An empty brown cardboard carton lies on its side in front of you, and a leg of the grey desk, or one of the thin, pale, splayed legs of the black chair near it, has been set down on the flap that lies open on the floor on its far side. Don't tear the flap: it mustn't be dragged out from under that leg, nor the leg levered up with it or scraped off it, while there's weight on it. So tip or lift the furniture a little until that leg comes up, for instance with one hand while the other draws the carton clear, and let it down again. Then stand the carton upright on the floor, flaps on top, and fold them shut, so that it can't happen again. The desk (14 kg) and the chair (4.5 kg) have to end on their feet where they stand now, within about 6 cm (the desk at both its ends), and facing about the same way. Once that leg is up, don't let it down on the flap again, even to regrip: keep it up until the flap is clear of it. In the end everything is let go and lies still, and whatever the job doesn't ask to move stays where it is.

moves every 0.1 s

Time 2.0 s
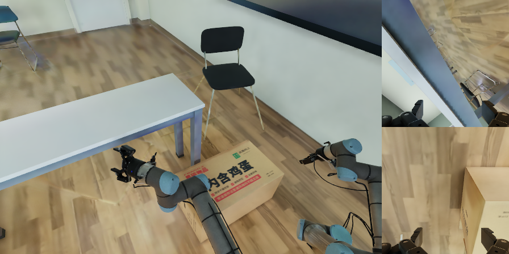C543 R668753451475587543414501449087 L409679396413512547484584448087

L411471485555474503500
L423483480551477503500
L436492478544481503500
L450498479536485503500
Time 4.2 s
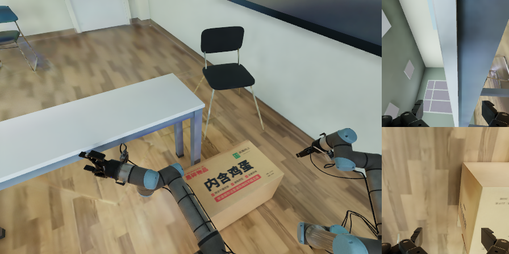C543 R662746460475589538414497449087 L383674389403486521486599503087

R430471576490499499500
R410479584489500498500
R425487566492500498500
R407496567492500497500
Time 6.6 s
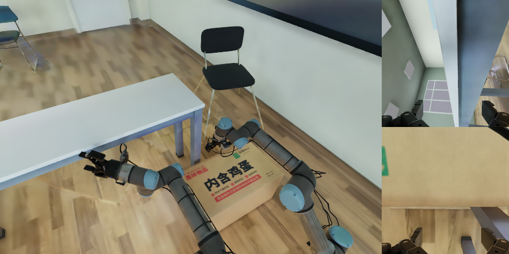C543 R535774488487597522414500449087 L383674389403486521486599503087

R498501499
hold
hold
hold
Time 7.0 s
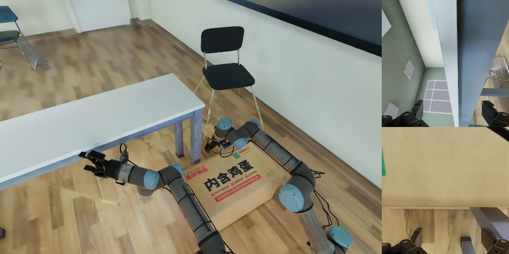C543 R535775487487597522414500449087 L383674389403486521486599503087

hold
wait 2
R501506501 L498500503500500500460
R501511501 L496501507500500500460
R501515501 L494501509500500500460
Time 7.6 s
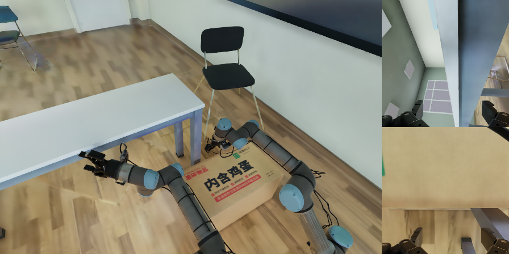C543 R535776488487597522414500449087 L382674389403486521486599503081

R500516501 L493503511
R500516501 L493503511500500499460
R500516501 L493503511500500499460
R500514501 L494503510500500500460
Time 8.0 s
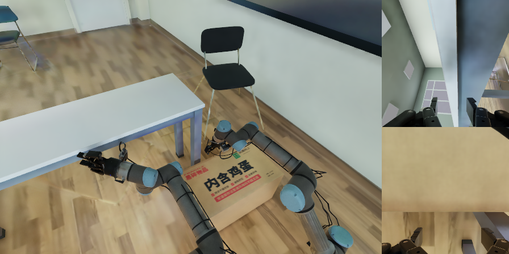C543 R535780488487597522414500449087 L381674391403486521486599503043

R500513501 L494503509500500500460
R500512500 L495503509500500500463
R500511500 L495503508500500500476
R500510500 L495503508500500500490
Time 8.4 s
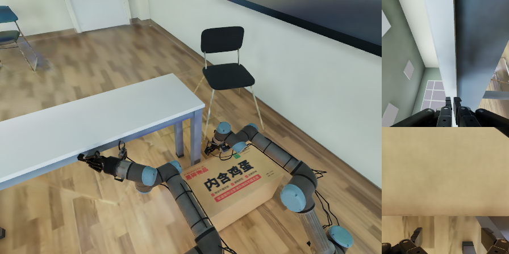C543 R535784488487597522414500449087 L380675393403486521486599503005

R500509500 L495502507500500500493
R500508500 L496502507
R500505500 L497502505
R500505500 L497501505
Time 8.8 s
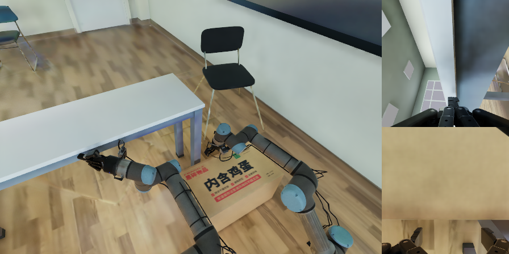C543 R535786488487597522414500449087 L379675395403486521486599503001

R500504500 L497501505
R500504500 L496501505
R500504500 L496501506
R499503500 L496501505
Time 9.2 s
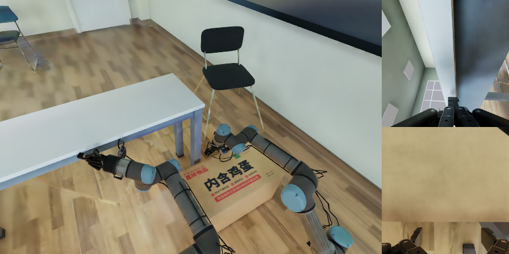C543 R535787488487597522414500449087 L378675396403486521486599503001

R499503500 L497500505
R499503500 L497500505
R500503500 L497500505
R500503500 L497500505
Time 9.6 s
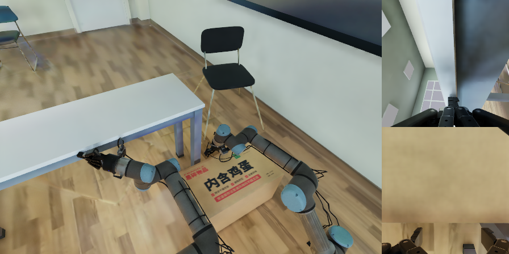C543 R535788488487597522414500449087 L378675397403486521486599503001

R500503500 L497501504
R500503500 L497501504
R500503500 L497501504
R500502500 L497501504
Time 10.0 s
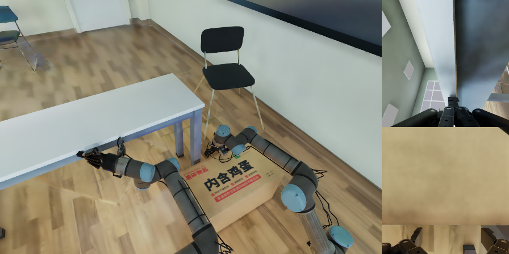C543 R535789488487597522414500449087 L377674397403486521486599503001

R500502500 L497501505
R500502500 L497501504
L498501503
L498501503
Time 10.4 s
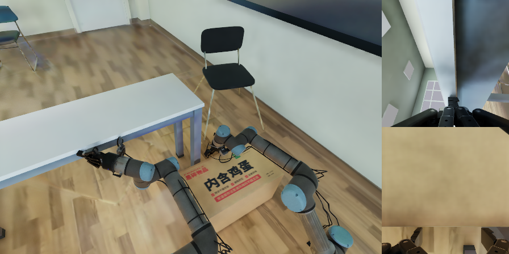C543 R535790488487597522414500449087 L377674398403486521486599503001

L499501502
L499501502
L499502501
L499502501
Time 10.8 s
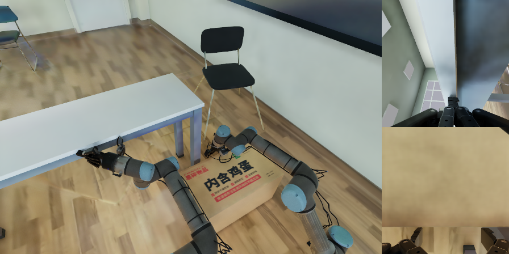C543 R535790488487597522414500449087 L377674398403486521486599503001

L499502501
L499502501
L499502501
L499502501
L499502501
L499502501
L499502501
L499501502
L498501504
L497500505
L496500507
L495499509
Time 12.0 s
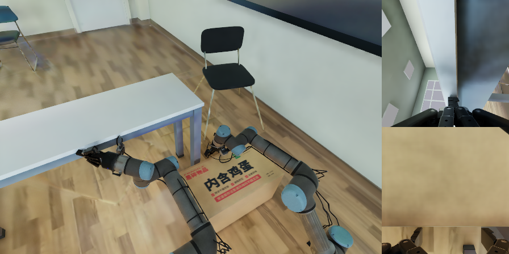C543 R535790488487597522414500449087 L376674399403486520486599504001

R500500499 L494498511
L492497515
R501500498 L490496517
R501500498 L489495520499502500500
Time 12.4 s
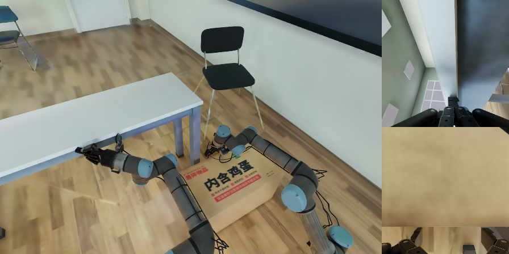C543 R535790488487597522414500449087 L375672402403486520486599504001

R501500497 L488495521499503500500
R501499497 L490496519499503500500
R502499492 L492498514
R502499487 L495500510
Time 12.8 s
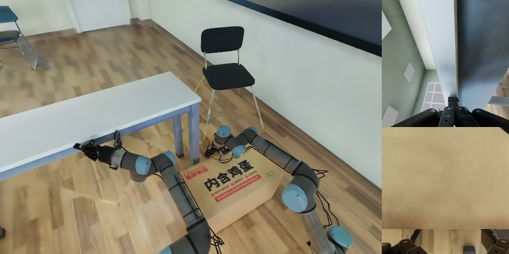C543 R536790487487597522414500449087 L372670406404485522486599504000

R503500481501499500500 L497501506
R504500478 L498502504
R504500476 L498503503
R504500475500498500500 L499503503
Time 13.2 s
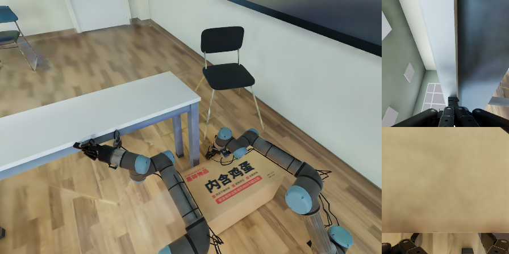C543 R537790483487597522414500449087 L372670406404485522486599504000

R504500474 L499503503
R503500479 L499503503
R503500479 L499503503
R503500478500498500500 L499503503
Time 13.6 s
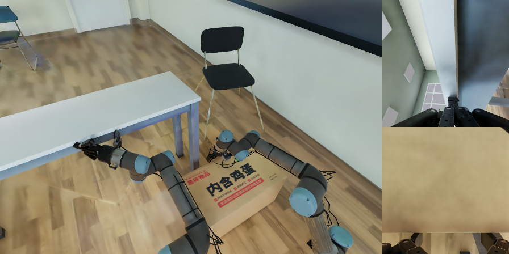C543 R538790478487597522415500448087 L372670406404485522486599504000

R503501477 L499503502
R503500475 L499503502
R503500474500498500500 L499503502
R503500474 L499503502
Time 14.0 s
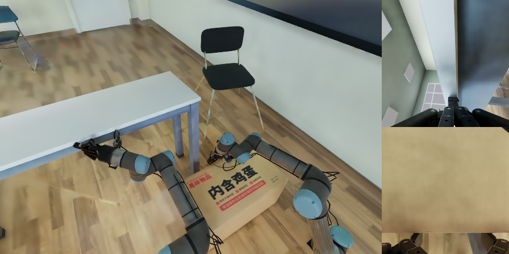C543 R538790473486597522415500447087 L372670406404485522486599504000

R503500474500498500500 L499503502
R503500478 L499503502
R503501478500498500500 L499503502
R503501478 L499503502
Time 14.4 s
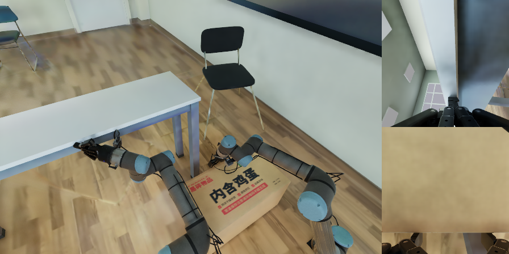C543 R539790467486597522416500446087 L372670406404485523486599504000

R503501476500498500500 L499503502
R504501475 L499503502
R504500474500498500500 L499503502
R504500474 L499503502
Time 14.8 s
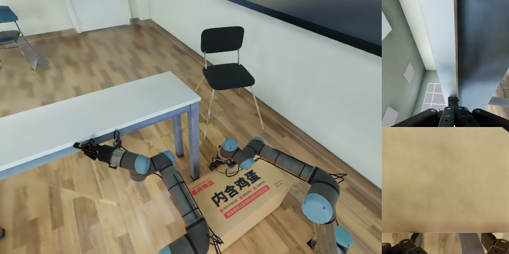C543 R541790462486597522417500444087 L372670406404485523486599504000

R504500474500498500500 L499503502
R503500478 L499503502
R503501478500498500500 L499503502
R504501478 L499503502
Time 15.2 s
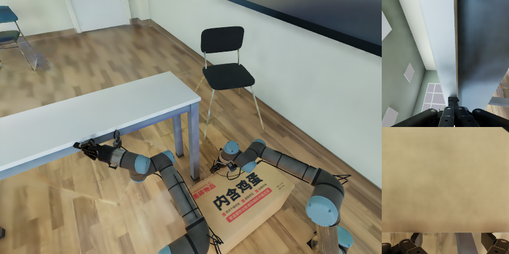C543 R541790456485597522418500443087 L372670406404485523486599504000

R504501477500498500500 L499503502
R504501475 L499503502
R505500475500498500500 L499503502
R505500474 L499503502
